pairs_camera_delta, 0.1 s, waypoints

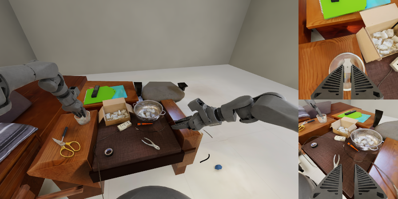R 150 143 682, -58 33 74, 61 -42 67, 35. L -450 114 818, -1 60 80, 100 -1 2, 20. Base. Camera 668, 0 -84 -54

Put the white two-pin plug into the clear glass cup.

R: position x=+0 y=+0 z=+0 rotation rx=-0.1 ry=+0.1 rz=+0.0 grip=+1 | L: position x=-1 y=+0 z=+1 rotation rx=+0.1 ry=-0.1 rz=+0.3 grip=+12 | base forward=+0 left=+0 turn_left=+0.0
